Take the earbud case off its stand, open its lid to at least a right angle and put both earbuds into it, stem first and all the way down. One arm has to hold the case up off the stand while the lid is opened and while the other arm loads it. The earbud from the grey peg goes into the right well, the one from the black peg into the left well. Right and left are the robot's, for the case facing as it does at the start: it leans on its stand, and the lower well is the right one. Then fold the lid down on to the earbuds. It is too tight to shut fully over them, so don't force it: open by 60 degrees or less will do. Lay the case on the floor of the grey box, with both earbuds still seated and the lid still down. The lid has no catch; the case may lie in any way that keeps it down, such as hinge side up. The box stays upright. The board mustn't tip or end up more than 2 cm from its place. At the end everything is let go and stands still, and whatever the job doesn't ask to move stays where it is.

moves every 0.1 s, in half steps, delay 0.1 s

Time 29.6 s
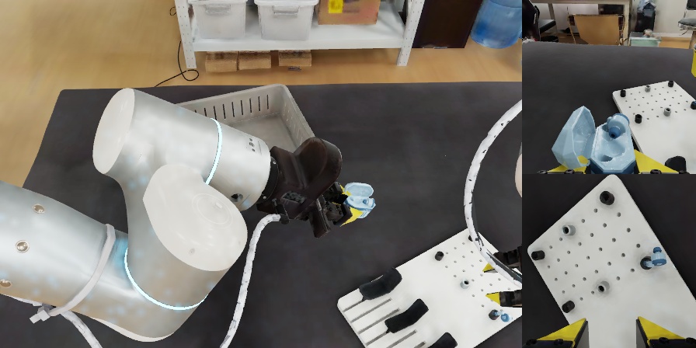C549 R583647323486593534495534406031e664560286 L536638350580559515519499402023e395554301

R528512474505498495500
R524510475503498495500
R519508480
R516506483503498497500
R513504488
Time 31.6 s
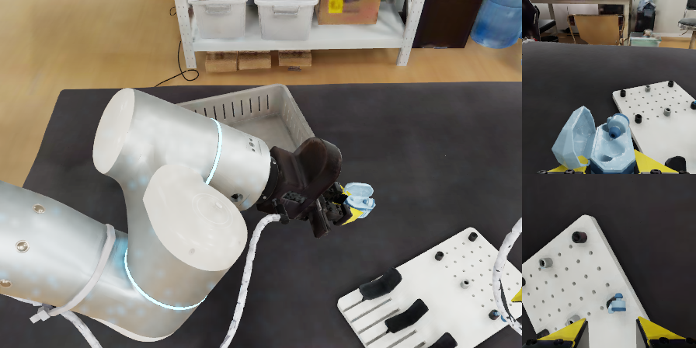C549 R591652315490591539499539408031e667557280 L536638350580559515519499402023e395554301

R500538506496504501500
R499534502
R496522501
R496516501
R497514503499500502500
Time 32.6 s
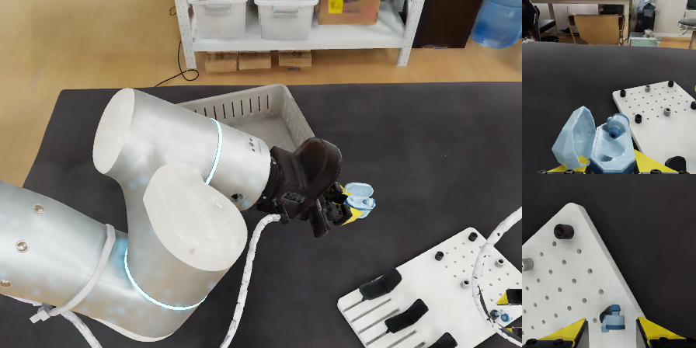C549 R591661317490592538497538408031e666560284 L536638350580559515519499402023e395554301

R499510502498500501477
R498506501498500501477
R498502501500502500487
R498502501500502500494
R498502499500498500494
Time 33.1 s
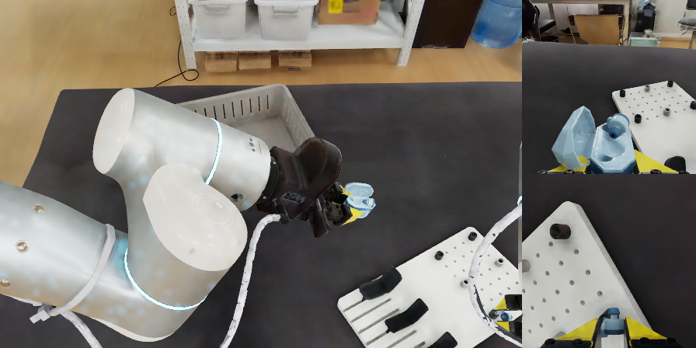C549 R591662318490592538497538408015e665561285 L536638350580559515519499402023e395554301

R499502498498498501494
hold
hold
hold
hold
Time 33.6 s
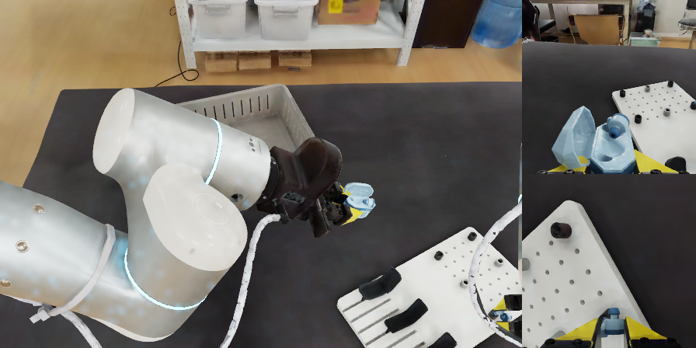C549 R590662318489592538498538407015e666561285 L536638350580559515519499402023e395554301

R500498500
R500496500496500499490
R501492502
R502490506496502499490
R500478506493502498490
R500464508491504498490
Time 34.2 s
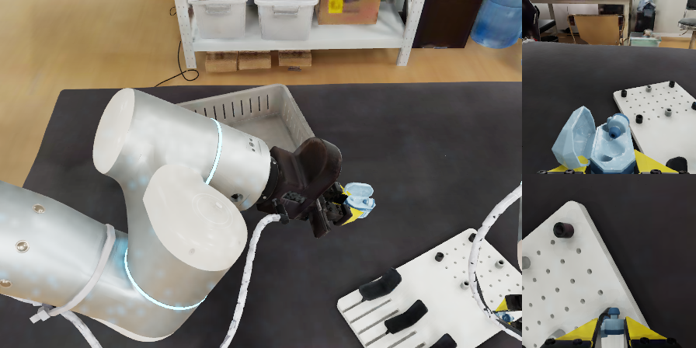C549 R591661317490594534500534406015e666561285 L536638350580559515519499402023e395554301

R492440517482502496490
R487420522474500495490
R463430545484498502490
R442450555496492509490
R436460546498486509490
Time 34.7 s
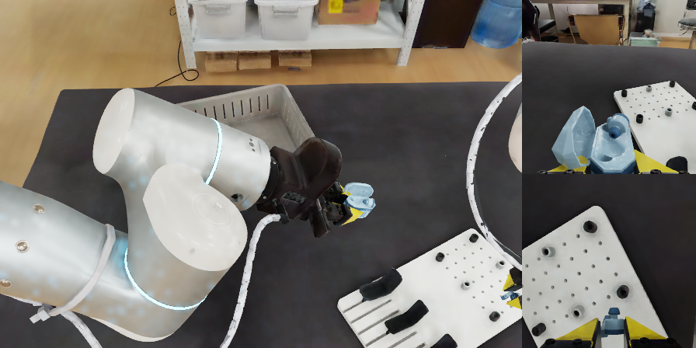C549 R587647320492598518505519402015e664563288 L536638350580559515519499402023e395554301

R455472533498492507490
R453476533500490508490
R447472535500486508490
R436466540499484511490
R451474532500490508490
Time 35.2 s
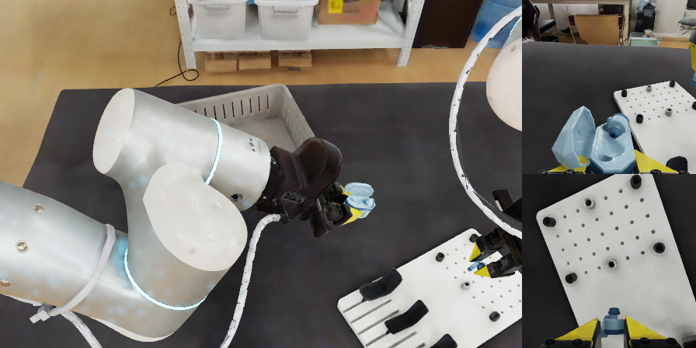C549 R575640328484597516517518403015e658566295 L536638350580559515519499402023e395554301

R453476533500492508490
R445472534498486509490
R434466541499484511490
R451476532500490508490
R453476532500492508490
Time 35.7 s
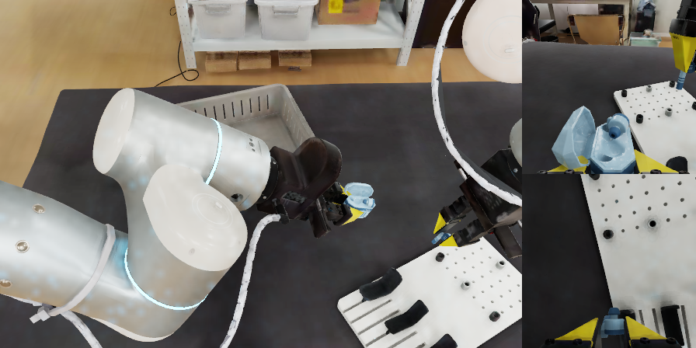C549 R563634336476596512528519406015e650570303 L536638350580559515519499402023e395554301

R445470534498486509490
R436466540499484511490
R451476532498490509490
R453478532498492509490
R450476530498488509490
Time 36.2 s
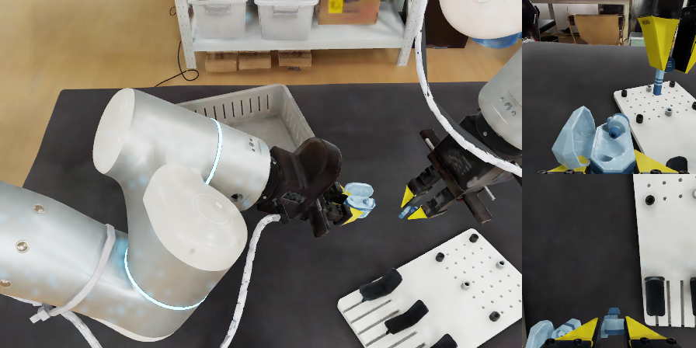C549 R552628343468594508538521410015e642573309 L536638350580559515519499402023e395554301

R448476531498490507490
R455480527500492506490
R466484520499494504490
R474494511
R475502507
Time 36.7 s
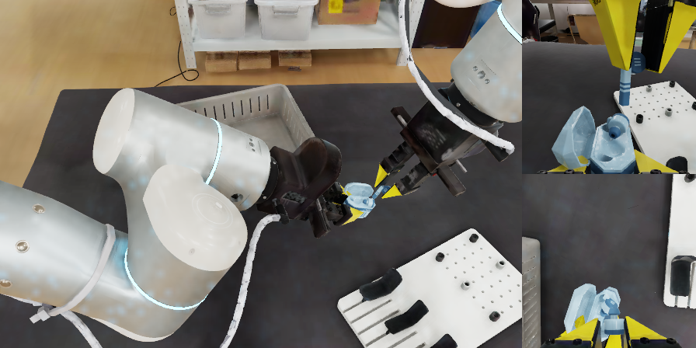C549 R543624348463593505545522413015e634576314 L536638350580559515519499402023e395554301

R478506502501500502490
R482506501
R485506500
R485504500500498500490
R486504502
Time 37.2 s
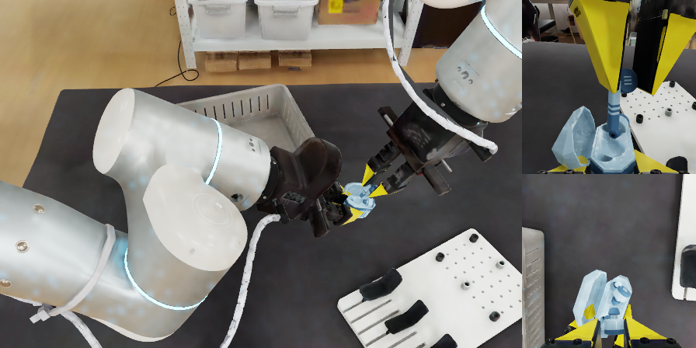C549 R539624349462592505545523414015e631577315 L536638350580559515519499402023e395554301

R486506502
R488504501
R494504502
R496502501
hold
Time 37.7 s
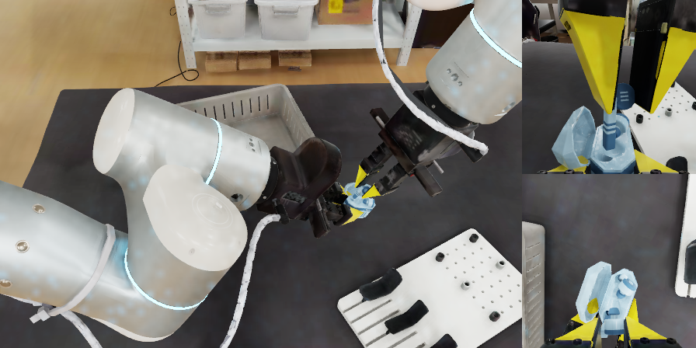C549 R536625349462592504546523414015e629577316 L536638350580559515519499402023e395554301

hold
R498504501501502504490
R500506500504504505490
R503510497
R499508498
R496510499
R496510499
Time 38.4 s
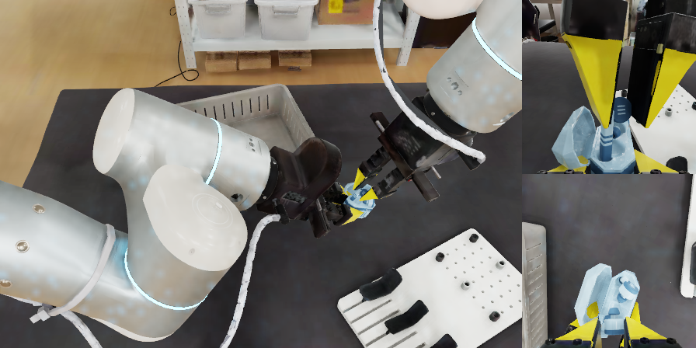C549 R536627349460592507544525414015e631578315 L536638350580559515519499402023e395554301

R496512499
R496512499
R496514499
R495514497
R498510499
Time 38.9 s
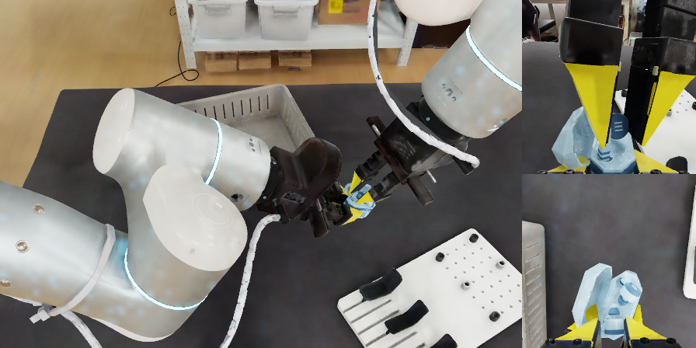C549 R535629349460591507544525414015e630578316 L536638350580559515519499402023e395554301

R499506498
hold
hold
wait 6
R501500498500500500514
R503502495500500500507
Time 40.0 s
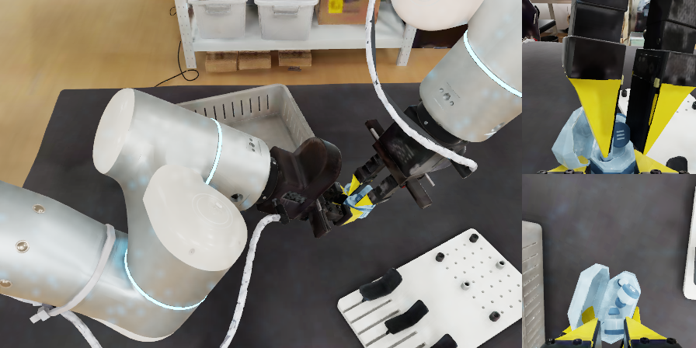C549 R535630349460591507544525414016e630579316 L536638350580559515519499402023e395554301

R503500495
hold
R507478502
R512462507
R514462513492510500535
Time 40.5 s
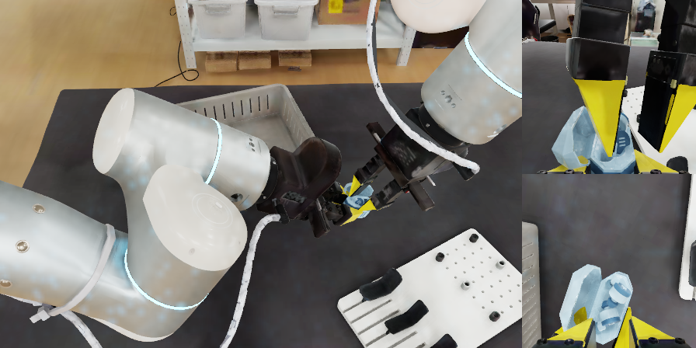C549 R536630348461592506544524414022e631579316 L536638350580559515519499402023e395554301

R511472518485520500535
R507488517489516499523
R506498513489514497505
R505498509484518496500
R506500513484520496500
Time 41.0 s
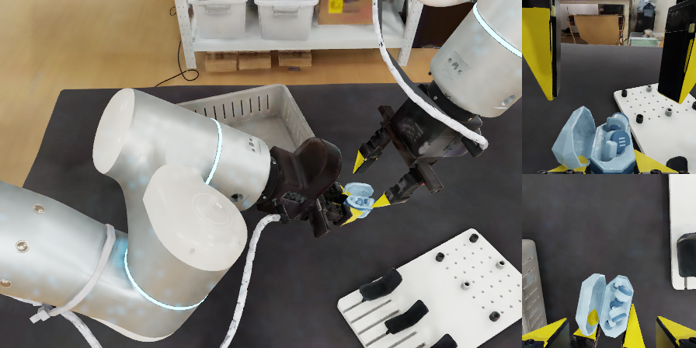C549 R538625350462593501533514407056e629578316 L536638350580559515519499402023e395554301

R503500510491512498500
R503498510491512498500
R506498509487516497500
R505498511487514497500
R502500508494508500500
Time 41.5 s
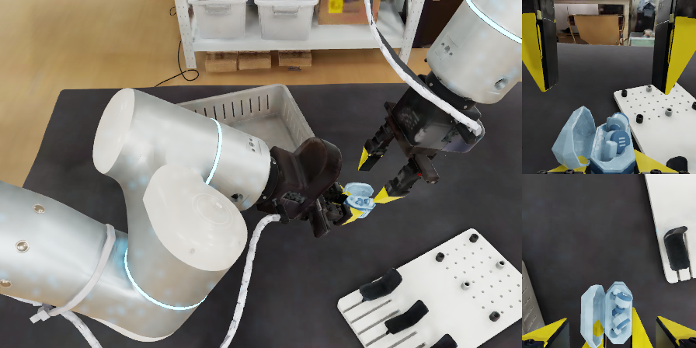C549 R540625352464593495521503402056e626579317 L536638350580559515519499402023e395554301

R499498504
hold
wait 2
R492516500
R485534500498500501500
R486542495
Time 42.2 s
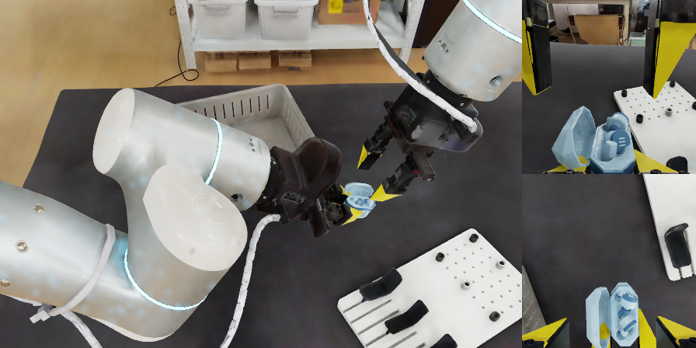C549 R539627353464593495518502402056e625580318 L536638350580559515519499402023e395554301

R488542493
R495524489
R500510485
R505498488
R508490492
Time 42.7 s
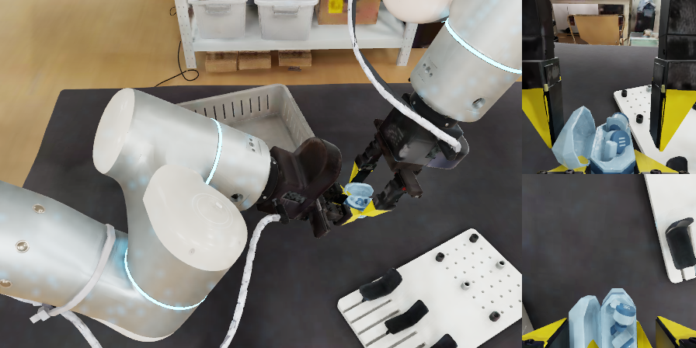C549 R537633351464593494518500402056e625583318 L536638350580559515519499402023e395554301

R508484492
R509484489
R507486488
R506488486
R506492486
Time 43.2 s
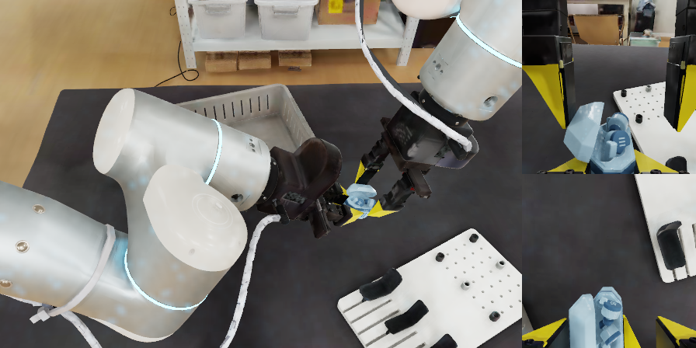C549 R539630349464593494518501402056e627581317 L536638350580559515519499402023e395554301

R505494486
R504496493
R501496498
R511478503
R522460506
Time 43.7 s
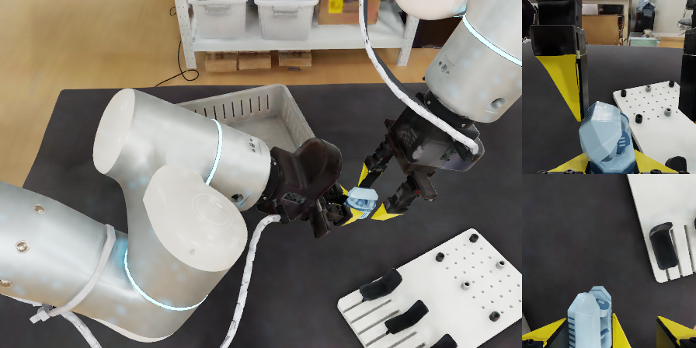C549 R540629347464593494518500402057e629580317 L536638350580559515519499402023e395554301

R539454512
R548462516
R549472514
R539480512
R532484510
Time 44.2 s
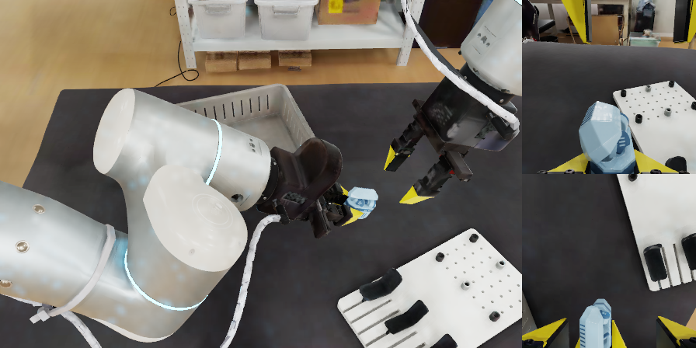C549 R549621349465593493519500402057e633578314 L536638350580559515519499402023e395554301

R525486508
R522488506
R518490505
R516492506
R514492505
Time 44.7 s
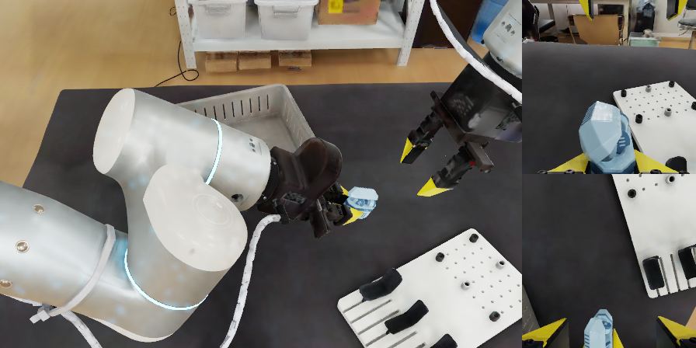C549 R554619350464593494519500402057e636577313 L536638350580559515519499402023e395554301

R514492505
R514492505
R514492505
R509494504
R504496501
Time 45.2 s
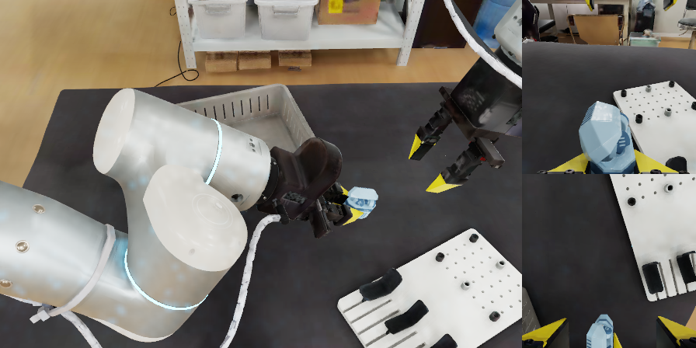C549 R557618351464593494518500402057e637577313 L536638350580559515519499402023e395554301

hold
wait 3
L486500526507498511490
L475500552514498521490
L468492571520498528490
L465486578521498530490
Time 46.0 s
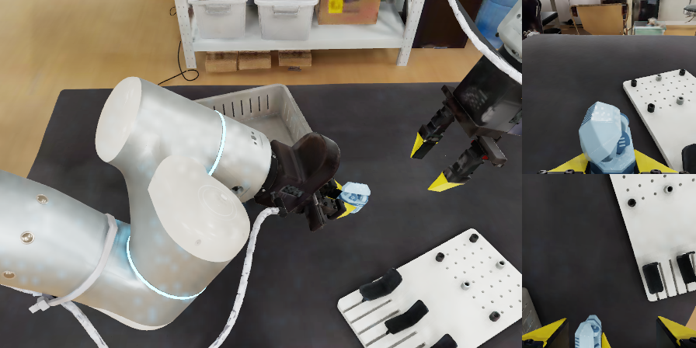C549 R557617351464593494518501402057e637577312 L533640356575564518520505402023e400547298

L471488562517498524490
L470488564519496524490
L470496564518498526490
L475496554515500523490
L473494559517498524490
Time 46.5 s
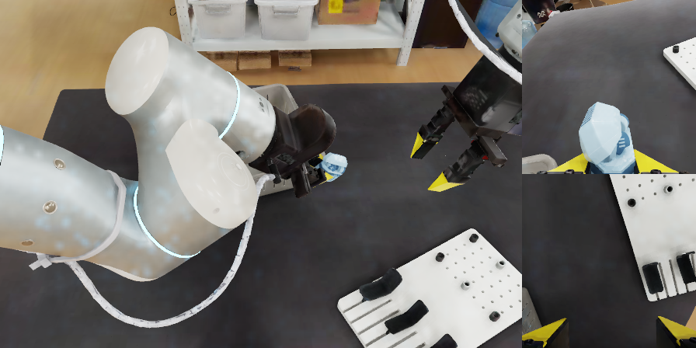C549 R557617351464593494518501402057e637577312 L526638371560575529519522404023e417531288

L470496564518498526490
L474498557515500523490
L475496559515498523490
L470498564518498526490
L473498555515500525490
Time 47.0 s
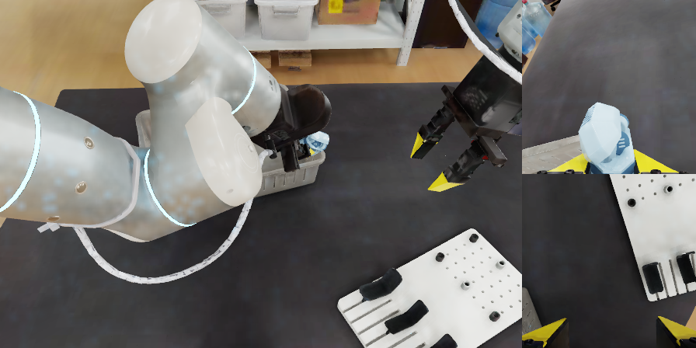C549 R557617351464593494518501402057e637577312 L519638385545580539516536408023e433525282

L474500557515498523490
L468498565516498527490
L473500555515498523490
L472498557515498525490
L469502562516498527490
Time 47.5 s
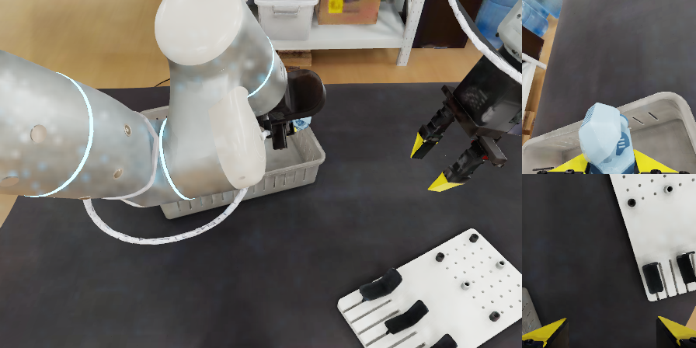C549 R557617351464593494518501402057e637577312 L512637399529582550510549413023e449526279

L472502557515500523490
L474508557515500523490
L467516563513498525490
L469516562513498525490
L471526562513498524490
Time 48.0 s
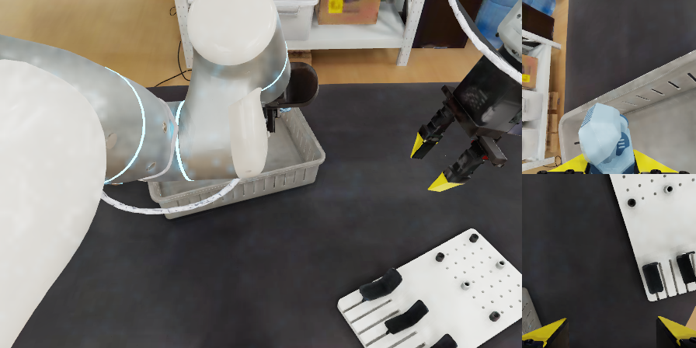C549 R557617351464593494518501402057e637577312 L504638413512579560501560420023e463532280

L474534557512500520490
L474540549509500516490
L475536538506498513490
L479528531505498511490
L484522525505500509490
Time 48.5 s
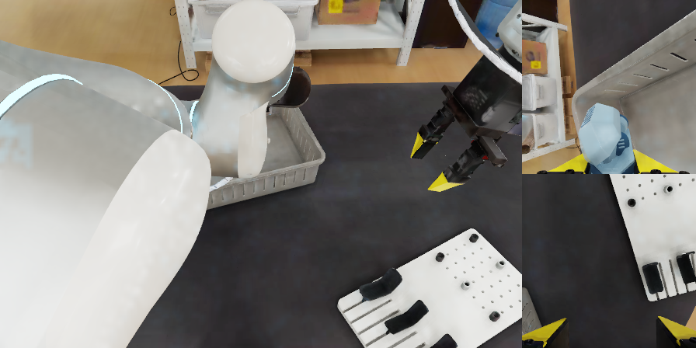C549 R557617351464593494518501402057e637577312 L499643425502575566493566425023e472541285

L487522520502500506490
L488520518502500506490
L492514515
L492512510501500504490
L492510508
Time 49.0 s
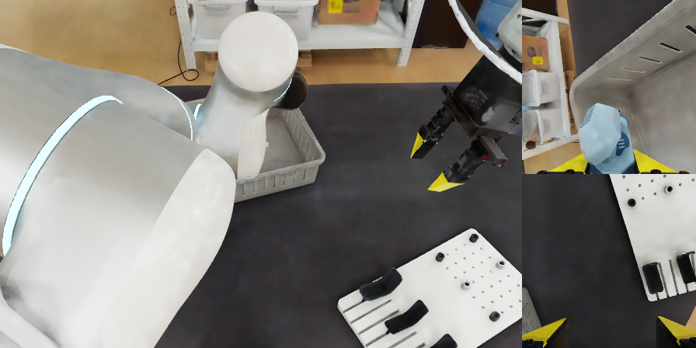C549 R557617351464593494518501402057e637577312 L497647429499574568490567427023e475546288

L492510508503498503490
L492508510e513514503
L494510508
L497508505
L497506503
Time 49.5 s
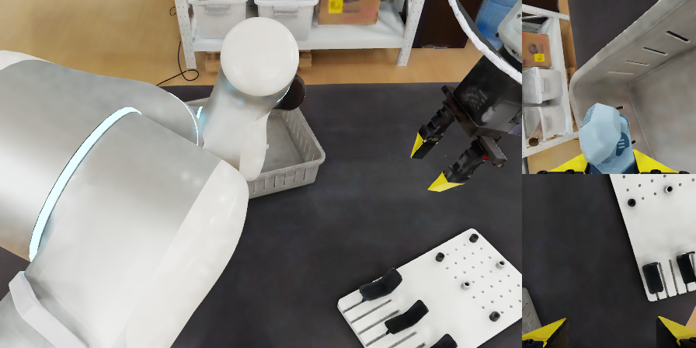C549 R557617351464593494518501402057e637577312 L496648431497573569490568427023e476549289

hold
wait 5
L491526496
L486548494
L483562490
L489560491
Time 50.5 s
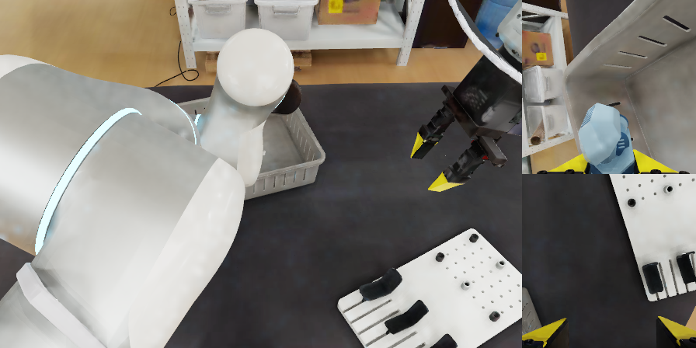C549 R557617351464593494518501402057e637577312 L494652432497572570490569428023e475551291

L496548493
L500540494
L503534495
L503526497
L502520499
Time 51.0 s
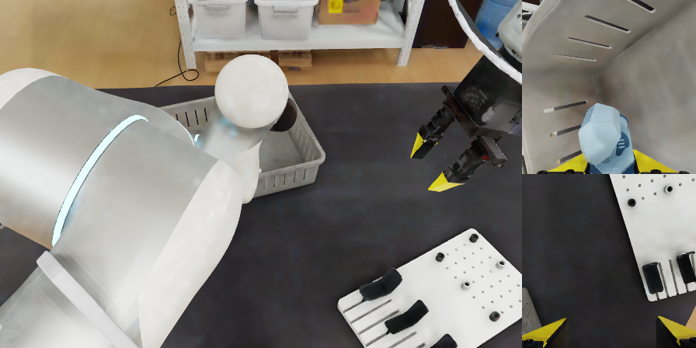C549 R557617351464593494518501402057e637577312 L493661431497572569490568428023e475555294

L502516499
L504514499
L503514497
L503514497
L503514497
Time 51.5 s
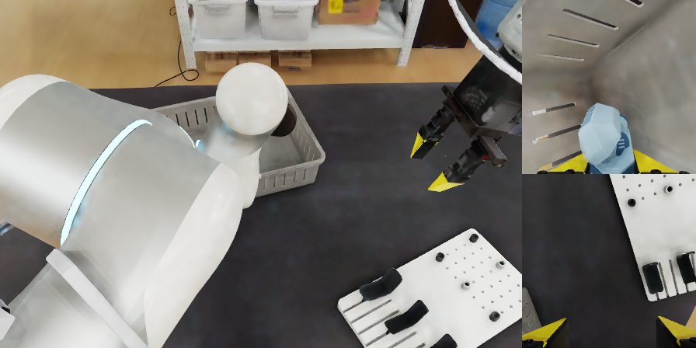C549 R557617351464593494518501402057e637577312 L493664431497572569489568428023e475557296

L504512499
L504506499
L504502499
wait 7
L500502500501500502514
L500502500501500502508
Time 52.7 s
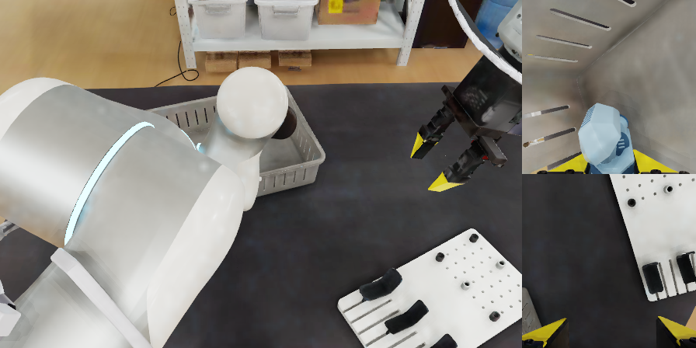C549 R557617351464593494518501402057e637577312 L493666431497573569490568428023e475558296

L499502498501500502506
hold
hold
hold
L495500491
L495498481
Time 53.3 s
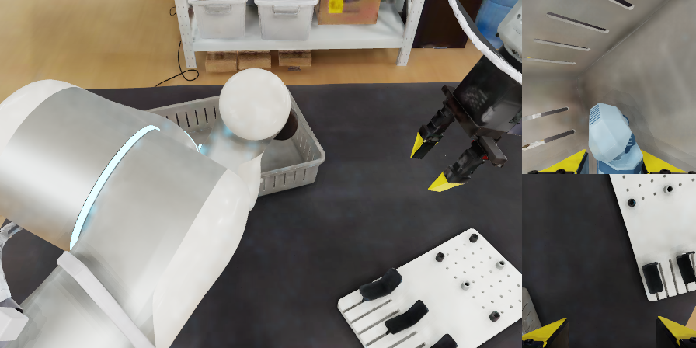C549 R557617351464593494518501402057e637577312 L493666430496572569489568428030e476558296

L495498472
L496498470
L498498469
L498498471
L499488473
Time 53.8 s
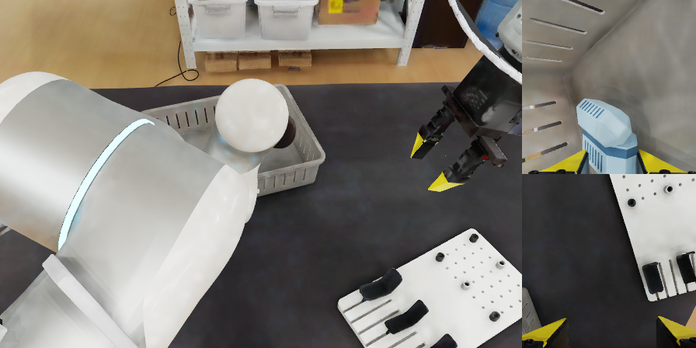C549 R557617351464593494518501402057e637577312 L492666424496572569489568428030e476555294

L498480476
L500450485
L501428496
L503394503501502498540
L501374504502502499540
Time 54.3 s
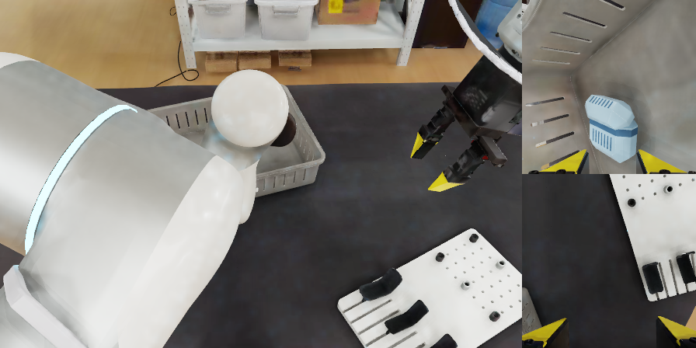C549 R557617351464593494518501402057e637577312 L492659420496573568489567427036e475548288

L500368506504500499540
L502374506506500498522
L503420503504500499510
L501462504
L501490502
